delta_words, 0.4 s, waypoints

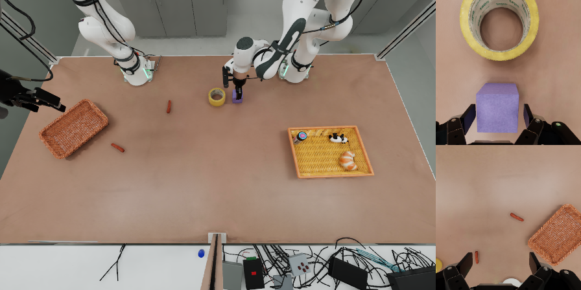R -545 471 288, 3 100 8, -100 2 3, 89. L 110 881 646, 0 100 1, -3 -1 100, 75. Camera 938, -1 94 33, 100 1 0

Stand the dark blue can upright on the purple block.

L right 34 up 40 near 30 tipaway 0 close 1
